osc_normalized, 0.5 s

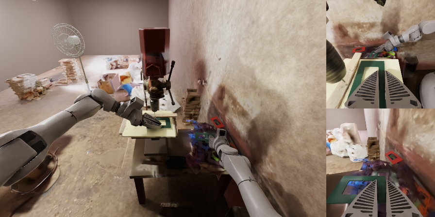R 717 -332 -161, 86 -17 -49, -20 -98 0, 21. L 616 47 33, 13 -81 -57, -99 -8 -12, 14. Base. Camera 45 25 511, 84 0 -54, 0 -100 0

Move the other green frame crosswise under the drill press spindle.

[0.024, -0.021, -0.032, -0.003, 0.005, -0.007, 1.00, 0.007, -0.027, -0.020, 0.012, 0.006, -0.037, 1.00, 0.000, 0.000, 0.000]
